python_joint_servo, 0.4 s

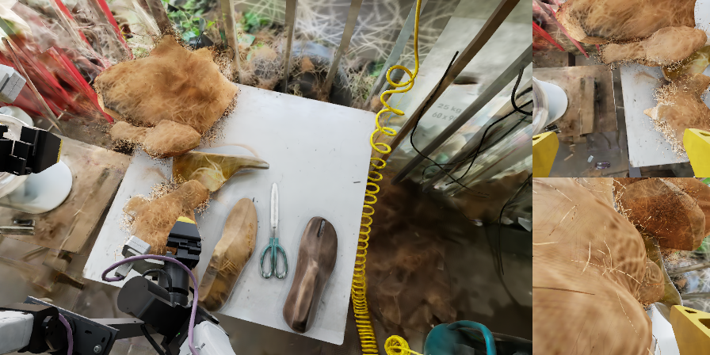R joints 74 124 66 30 47 -41, 256 149 73, 86 38 -33, 45 -31 84, 68. L joints 12 77 97 -81 6 10, 282 353 308, 49 0 -87, 0 -100 0, 94. Camera 158 -73 762, 36 12 -93, 31 -95 0
right.servo_j([1.293, 2.158, 1.144, 0.522, 0.812, -0.711])
right.gripper.move(0.068)
left.servo_j([0.214, 1.349, 1.699, -1.420, 0.109, 0.183])
left.gripper.move(0.094)

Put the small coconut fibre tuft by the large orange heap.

right.servo_j([1.288, 2.168, 1.172, 0.537, 0.786, -0.721])
right.gripper.move(0.000)
